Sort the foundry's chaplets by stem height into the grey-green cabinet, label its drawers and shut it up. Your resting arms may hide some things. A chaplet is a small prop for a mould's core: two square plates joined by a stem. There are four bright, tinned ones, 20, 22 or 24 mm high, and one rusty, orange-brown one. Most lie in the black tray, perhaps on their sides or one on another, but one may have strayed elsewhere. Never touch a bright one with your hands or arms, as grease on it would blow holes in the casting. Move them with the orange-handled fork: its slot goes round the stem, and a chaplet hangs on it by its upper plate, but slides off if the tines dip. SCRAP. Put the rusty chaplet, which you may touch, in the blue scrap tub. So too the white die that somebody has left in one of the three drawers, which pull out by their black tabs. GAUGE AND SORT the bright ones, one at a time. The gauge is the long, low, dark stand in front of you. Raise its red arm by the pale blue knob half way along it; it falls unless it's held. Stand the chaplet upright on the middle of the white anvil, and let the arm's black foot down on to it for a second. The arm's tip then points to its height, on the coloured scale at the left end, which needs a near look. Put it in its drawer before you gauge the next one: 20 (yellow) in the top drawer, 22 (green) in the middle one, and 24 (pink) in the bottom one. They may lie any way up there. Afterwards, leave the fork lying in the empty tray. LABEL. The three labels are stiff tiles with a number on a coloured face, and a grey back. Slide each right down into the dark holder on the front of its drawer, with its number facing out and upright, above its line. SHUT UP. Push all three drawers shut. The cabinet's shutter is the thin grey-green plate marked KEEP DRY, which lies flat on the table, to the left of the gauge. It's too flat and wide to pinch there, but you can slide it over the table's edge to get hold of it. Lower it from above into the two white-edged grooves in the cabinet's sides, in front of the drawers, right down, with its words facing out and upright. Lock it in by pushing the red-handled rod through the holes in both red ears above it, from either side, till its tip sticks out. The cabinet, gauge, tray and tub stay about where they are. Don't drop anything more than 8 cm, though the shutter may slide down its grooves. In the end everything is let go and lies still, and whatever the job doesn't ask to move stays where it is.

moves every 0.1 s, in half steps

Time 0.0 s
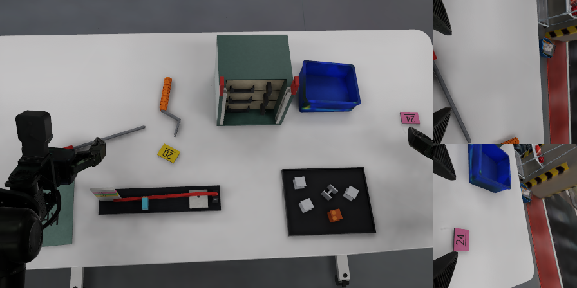C568 R621699346466549580593528523096e597652224 L430705338504566575600500495096e428662210

R470500500500502496491
R442502501497504494491
R426502501497502494492
R426500501497502494487
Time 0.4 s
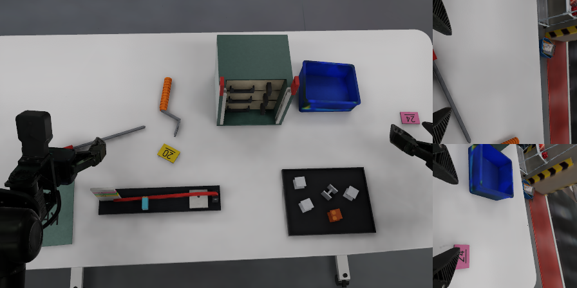C568 R610699347470552580595524520086e591655221 L430705338504566575600500495096e428662210

R424500501497502492490
R426502501499502492493
R426500501499502494488
R423502499497504494490e474512481
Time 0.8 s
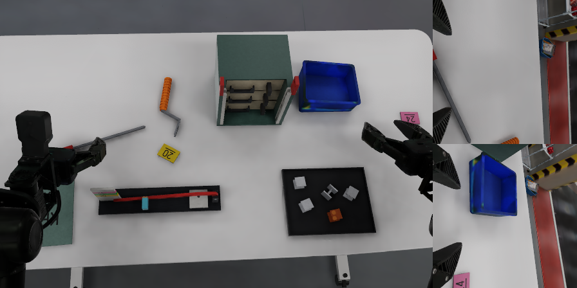C568 R596700347476555580597520516074e583659218 L430705338504566575600500495096e428662210

R426500501497504494492e480508484
R425502497497500492487
R423502499497502494490
R424500501497502494493
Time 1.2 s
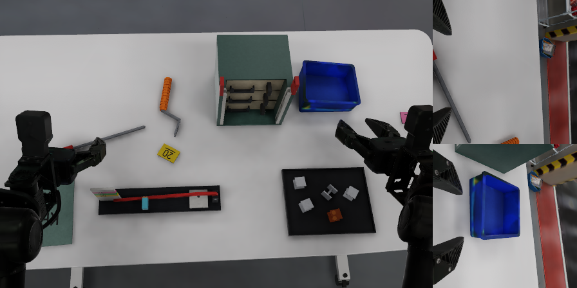C568 R582700347481558579598515513061e577661216 L430705338504566575600500495096e428662210

R424500501497502494488e481506494
R424500501497502494490e487504495
R427502499497502492492
R424500501497502494488
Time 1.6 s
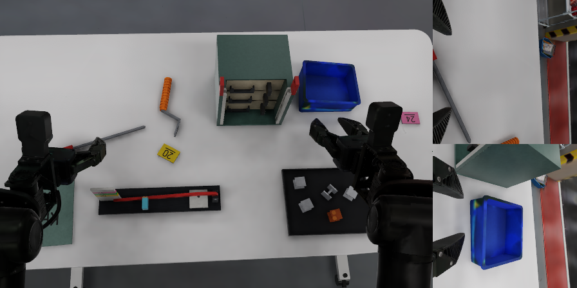C568 R568701347486561578599510510050e572662216 L430705338504566575600500495096e428662210

R420498502497502494490e476502505
R424496503499502494492e485500506
R426498503499502492488
R424500501497502494490
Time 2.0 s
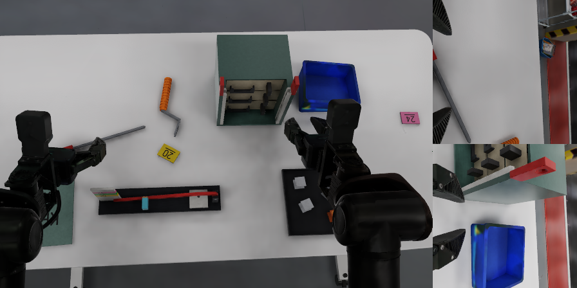C568 R554701347492563578600505507038e567663217 L430705338504566575600500495096e428662210

R426496503498500496493e478500515
R454496503e501498512
R466500502500500496489
R470502502500502496490
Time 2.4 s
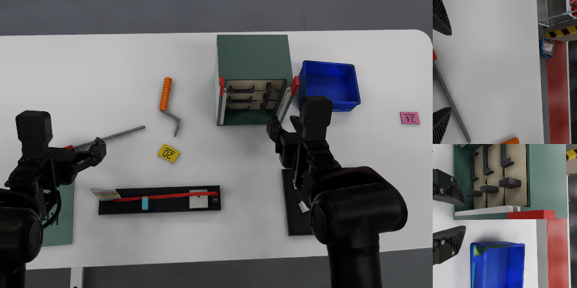C568 R545701347494563577600503506031e564663219 L430705338504566575600500495096e428662210

R462500503500502498492
R472500501e512496513
R476498501500500498500e524496515
R490500503
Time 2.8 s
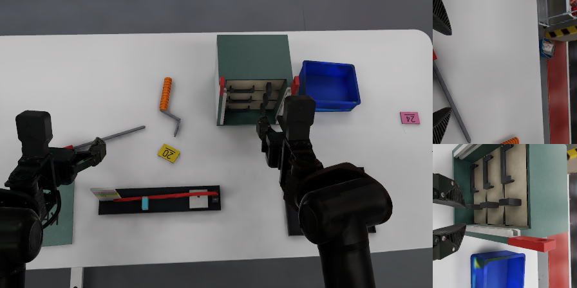C568 R538701347495564577600501505023e564662221 L430705338504566575600500495096e428662210

R484500504500500498500
R486500502
R484500500498502498500e518496514
R486500502e526494517
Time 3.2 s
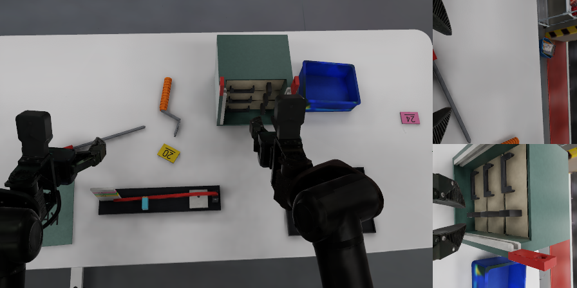C568 R535701347497565576600501504023e564662222 L430705338504566575600500495096e428662210

R497498504
hold
hold
hold
R503516524
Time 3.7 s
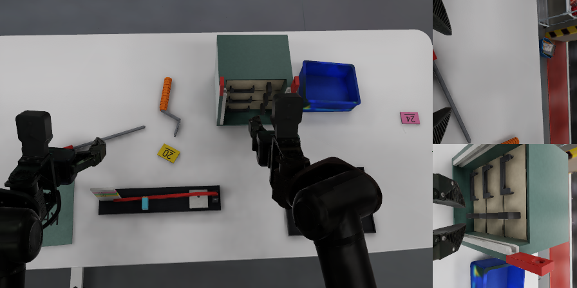C568 R535701347497565576600500504023e566662224 L430705338504566575600500495096e428662210

R502532546502500500500
R501532542
R502526530e526486533
R506512517502502498477e535488524
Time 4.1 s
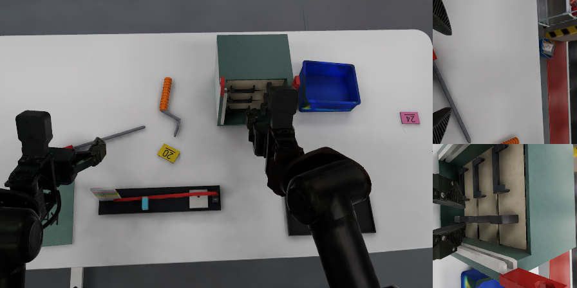C568 R534707355496564577600501504019e568660230 L430705338504566575600500495096e428662210

R509504507502500496477
R502502502500500500485
R500502500500500500492
R499502492500500500492e527494503
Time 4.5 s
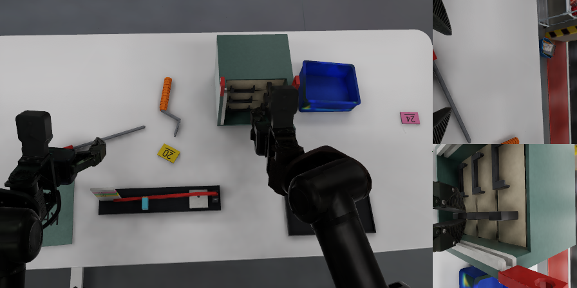C568 R535707356497564577600500504009e570659231 L430705338504566575600500495096e428662210

R500502484500500500492e534494498
R501502460
R502502435
R503502441
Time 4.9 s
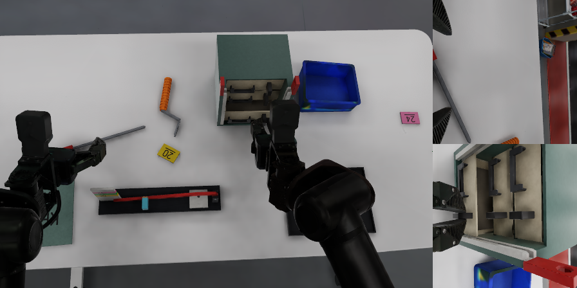C568 R535707347497564577600500504009e577660225 L430705338504566575600500495096e428662210

R503502439
R502502429e534502448
R503502439e533498458
R501502460
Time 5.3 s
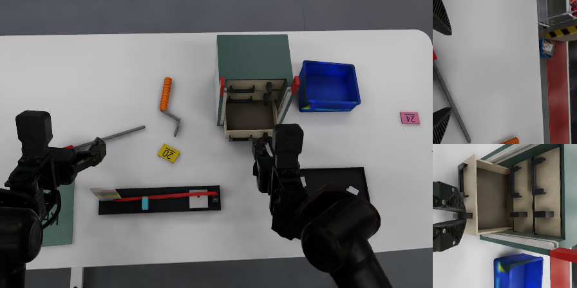C568 R535707336497564577600500504009e581660216 L430705338504566575600500495096e428662210

R500502470
R502502482498500500515
R501502492498500500515
R500502498500500500513
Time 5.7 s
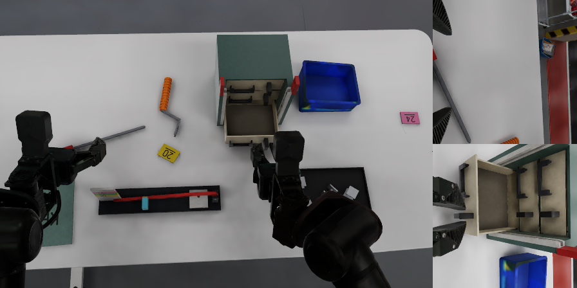C568 R536707333497564577600500504017e582660214 L430705338504566575600500495096e428662210

R500500500500500500506
R500464486e516496498
R501428474e517496494
R503402488
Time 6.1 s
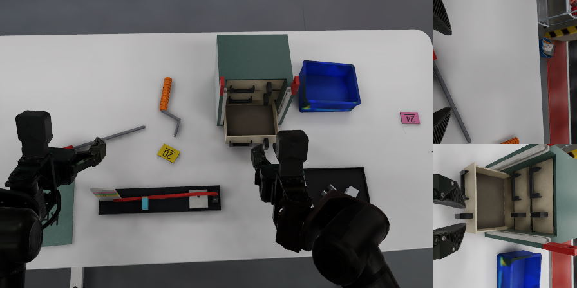C568 R536699329497565576600500504023e584660214 L430705338504566575600500495096e428662210

R502402498
R501434508
R501472510
hold
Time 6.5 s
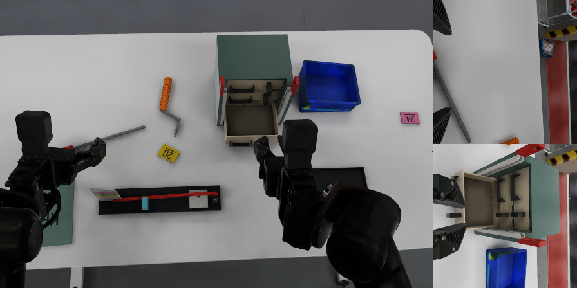C568 R536689330497564577600500504023e584659216 L430705338504566575600500495096e428662210

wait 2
R517502504501488490500
R533506506501476478500
R546504511503472471500
R541504509501472472500
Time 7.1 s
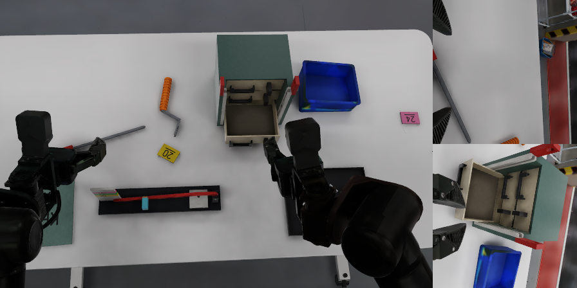C568 R542690331494565576597486520023e594654220 L430705338504566575600500495096e428662210

R543504509501472472505
R544504511503472473505
R545506509503472473505
R541506507501470472500
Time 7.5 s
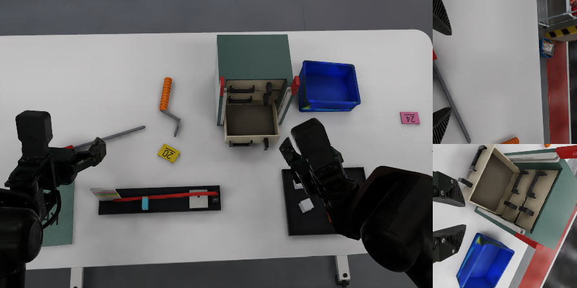C568 R550691332490566575586468539028e608644224 L430705338504566575600500495096e428662210

R541506507501470472500
R543504509501472474500
R543508507501472472500
R543508509501472472500
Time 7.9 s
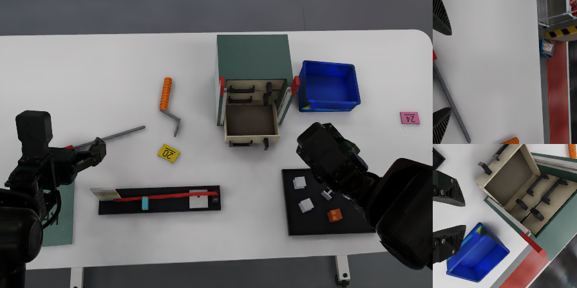C568 R558692334487567573568453556029e618632228 L430705338504566575600500495096e428662210

R543510507501472474505
R545510507501472474505
R545512505499472472506
R545510507501474472500
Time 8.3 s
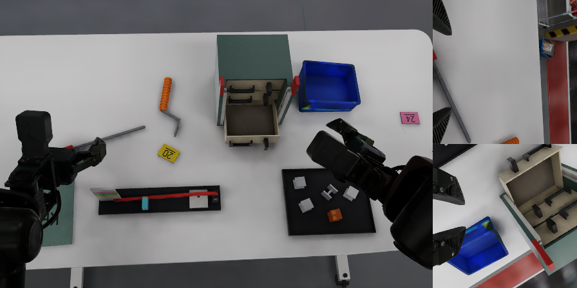C568 R566694336485569570545441567034e624622229 L430705338504566575600500495096e428662210

R545508507501474474500
R545512505499472474500
R547510506501472474500
R547510506501472474500
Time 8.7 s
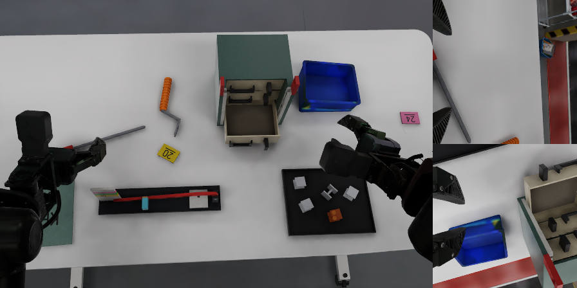C568 R574695337484572568519435573035e627615229 L430705338504566575600500495096e428662210

R547512506499474472505
R549512506499474472505
R545510507499472474506
R549510506501474474500
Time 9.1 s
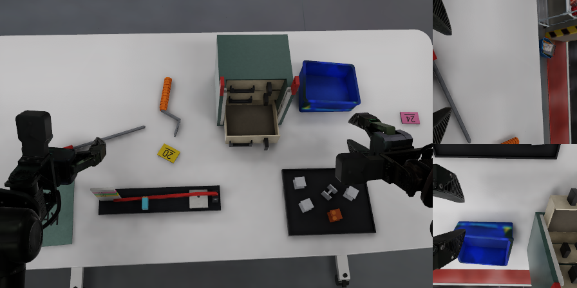C568 R582697339484575565490434574041e628611228 L430705338504566575600500495096e428662210

R549510506501474474500
R549512504499474474500
R549508508499474474500
R549508508501474474500
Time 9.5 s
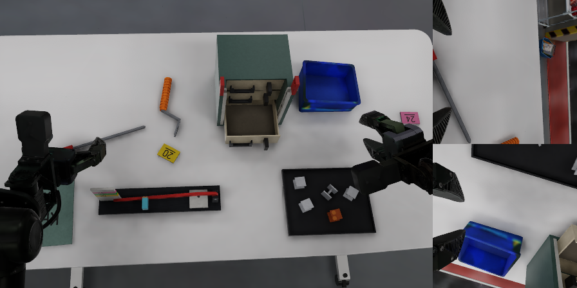C568 R589698340485577562466437570042e629609228 L430705338504566575600500495096e428662210

R549508508501474474505
R549510506499474472505
R549508508501474474505
R545508509501472474500
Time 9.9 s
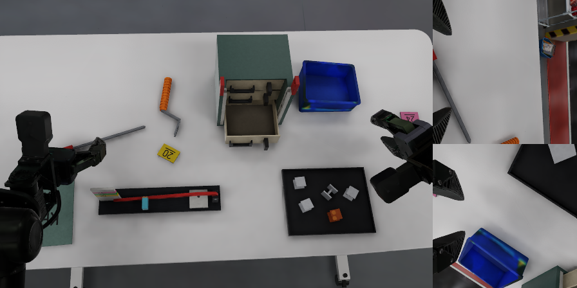C568 R598700342488579560441445560046e629608229 L430705338504566575600500495096e428662210

R545508507499472474500
R543506509499474476500
R546506511501474474500
R543508509501474474500
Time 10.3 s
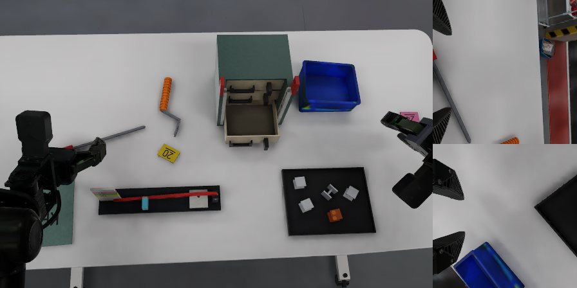C568 R608702343491581558419461543047e628607232 L430705338504566575600500495096e428662210

R541508509501474476506
R543508509501472476506
R545508507499472474506
R543508507499474474500
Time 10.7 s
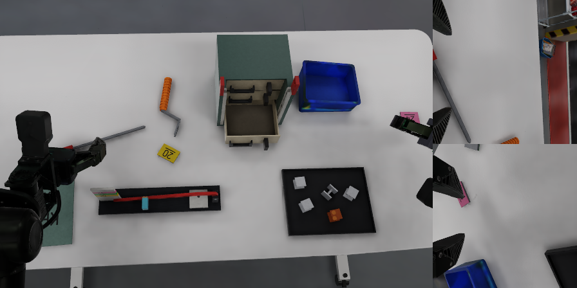C568 R616703345495582557406477524053e627607235 L430705338504566575600500495096e428662210

R525502507500486486500
R523504503501488488500
R525506503500482484500
R526508501498484484500
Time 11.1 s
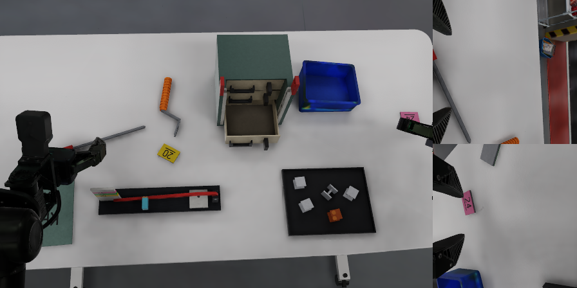C568 R621704346497582556402488513054e626607237 L430705338504566575600500495096e428662210

R514504502499492490500
R512502501499494492500
R514504500499490492500
R518504502499490490500
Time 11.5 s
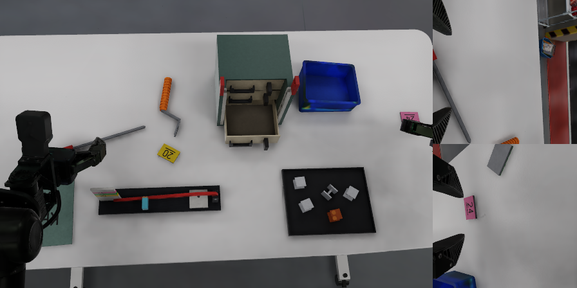C568 R624704347498583556400494506054e626607238 L430705338504566575600500495096e428662210

R518504502499490490500
R514504500501490492500
R514504500501494492500
R510504497
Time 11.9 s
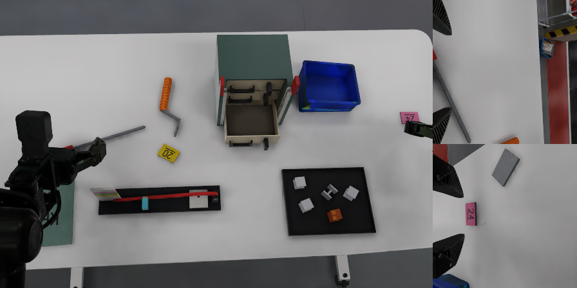C568 R626705347500582557400499500054e625607239 L430705338504566575600500495096e428662210

R504502498
hold
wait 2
R504524518
R504548536498498500500
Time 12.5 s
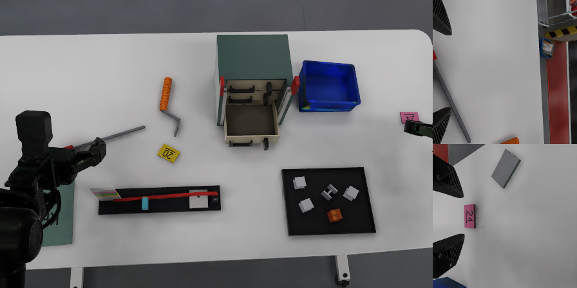C568 R627708349500583556400500500054e623608241 L430705338504566575600500495096e428662210

R500548532
R503536526
R503534524
R500522514500500500479
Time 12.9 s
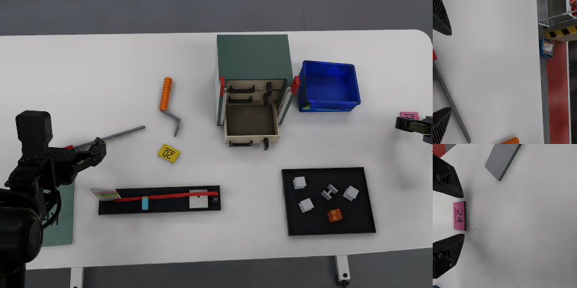C568 R627715355499583556400500499053e617614249 L430705338504566575600500495096e428662210

R500510502500500500479
R500506496498500500483
R495510493496500500491
R495510493498500500491
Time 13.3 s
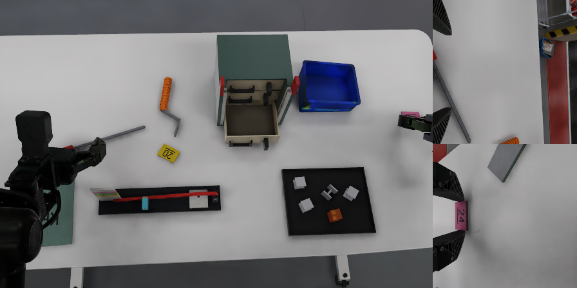C568 R628715356500582557400500500043e616614250 L430705338504566575600500495096e428662210

R495510493498500500491
R497510492
R497510492
R497510492
R497508492
R497480492
R497452492
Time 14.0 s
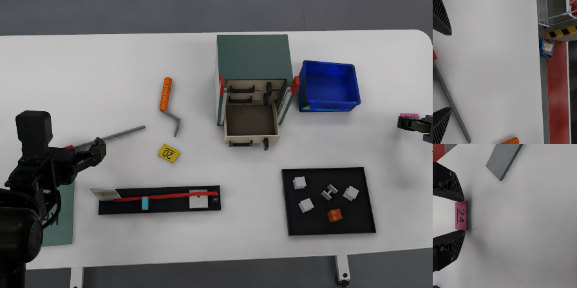C568 R627713354500583555400500499043e617613249 L430705338504566575600500495096e428662210

R500428502
R501420508
R501450508
R501478508
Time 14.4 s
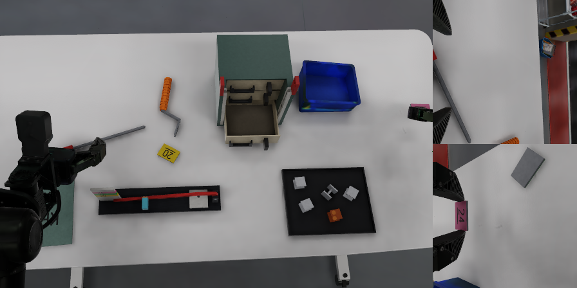C568 R627702355500583556400500499043e621607246 L430705338504566575600500495096e428662210

R500496502
R500496502
R502496502
R502496502
R502496502
hold
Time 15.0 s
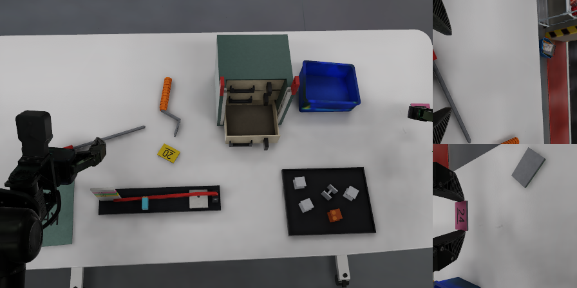C568 R627702355500583556400500500043e621607246 L430705338504566575600500495096e428662210

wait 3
R479496494501510512490
R460494487501522522490
R453496481501524526490
R453496481503524526490
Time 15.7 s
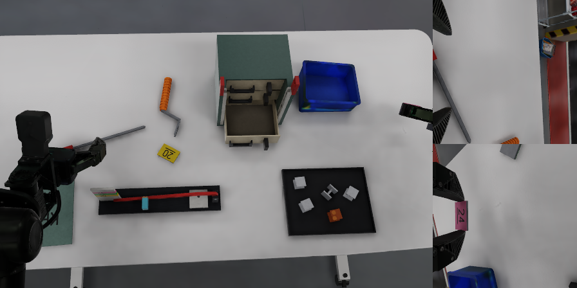C568 R619700353495582557402484515043e624607242 L430705338504566575600500495096e428662210

R455496481501524526490
R453498479501524526490
R455496481501524524490
R453500477501524524490
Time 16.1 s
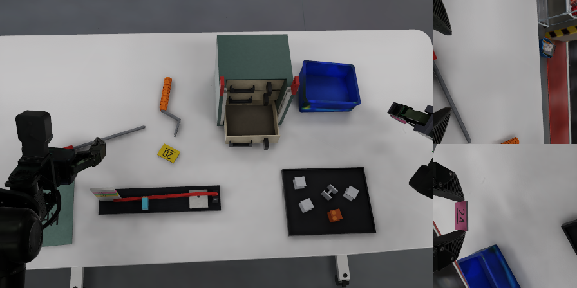C568 R610698350491580560412466532043e626608236 L430705338504566575600500495096e428662210

R453498479501524526490
R453500477501522526490
R455498479501524526490
R453498477501524526490
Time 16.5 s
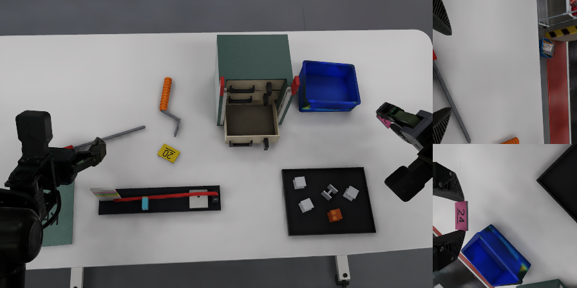C568 R600696346487576563427449546043e628608231 L430705338504566575600500495096e428662210

R451498478501524526490
R451498478501524526490
R451498478501524526490
R451498478501524526490
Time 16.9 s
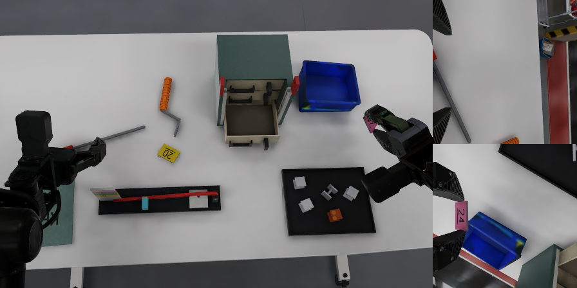C568 R592695343485573566446438556043e630608228 L430705338504566575600500495096e428662210

R449498478501524526490
R449496478501524526490
R449496478501522526490
R447496480501522526490
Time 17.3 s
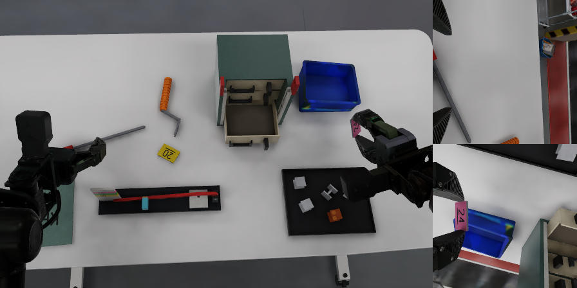C568 R582693339484569571473428564043e629610226 L430705338504566575600500495096e428662210

R447496480501524526490
R445496480501524526490
R445496478501524526490
R447496480501524528490
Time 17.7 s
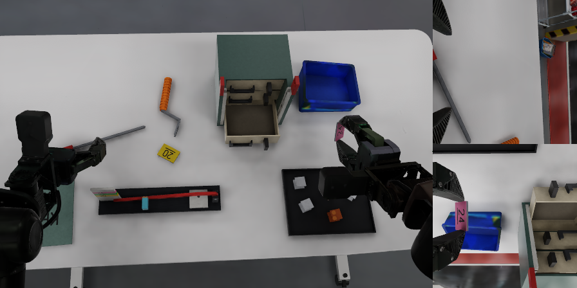C568 R572692336485565575499424565043e628615226 L430705338504566575600500495096e428662210

R447494480501524528490
R449494482503524526490e479550490
R446494482503524526490e475558489
R449500478501524528490
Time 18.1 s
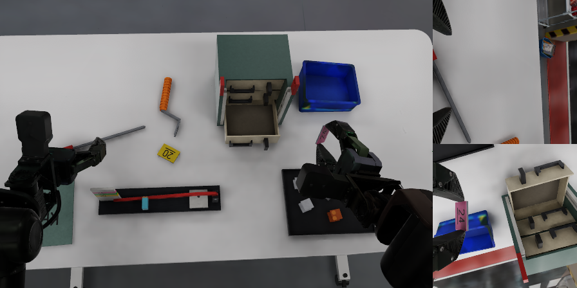C568 R564691333487561578522425562043e624623225 L430705338504566575600500495096e428662210

R449496482501524528490
R452498486501524526490
R450500488501524526490
R454502489501524526490
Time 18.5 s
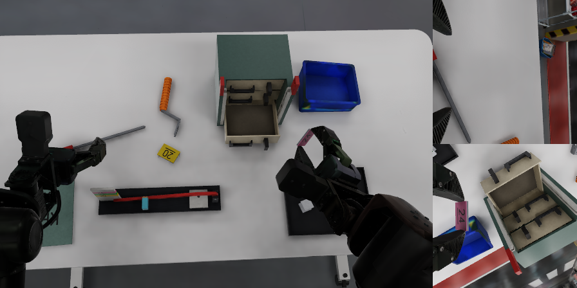C568 R553689330490557582549431554043e615637222 L430705338504566575600500495096e428662210

R453504492501524528490
R453506492501526528490
R451510494499526528490
R449514494500528530490
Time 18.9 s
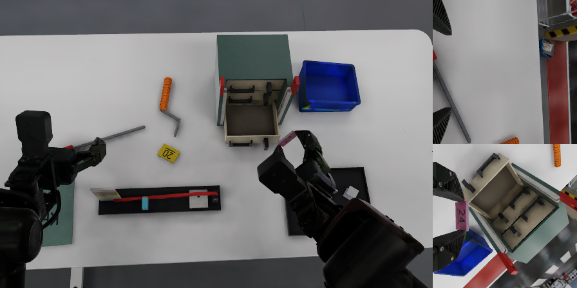C568 R543689330494553584571443541043e601651218 L430705338504566575600500495096e428662210

R452518500500528530490
R449524498499526528490
R452522504499526528490
R452524504499526528490
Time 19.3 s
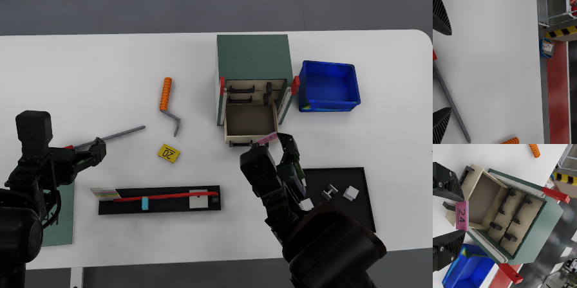C568 R533692331499552586587459526043e583660213 L430705338504566575600500495096e428662210

R474518501500516516490
R476518499497514512490
R476514505500518514490
R468516504500516518490
